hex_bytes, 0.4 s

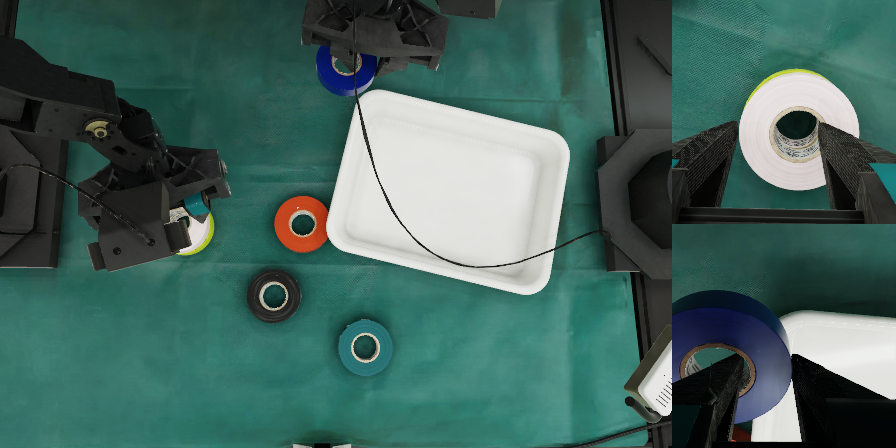R 56 573 290, -1 100 0, 98 1 -18, 24. L -169 605 99, 11 94 -32, -97 2 -25, 43. Camera 676, 3 99 16, 100 -3 0

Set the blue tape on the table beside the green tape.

60694C7FF7E67F57F7DB081D7228047D67758B35B0
